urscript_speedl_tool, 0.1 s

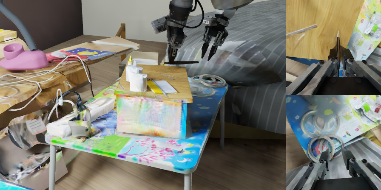R 243 362 1254, -35 91 -22, -66 -7 74, 29. L 93 322 1063, -11 98 17, -21 -19 96, 9. Camera 457, 0 38 92, 100 -1 0

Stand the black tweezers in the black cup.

speedl(in_tool([-0.038, 0.013, 0.092, -0.37, -0.06, -0.07]), a=5) # right
rq_move(180) # right
speedl(in_tool([0.101, -0.067, -0.175, 0.07, 0.20, 0.23]), a=5) # left
rq_move(255) # left
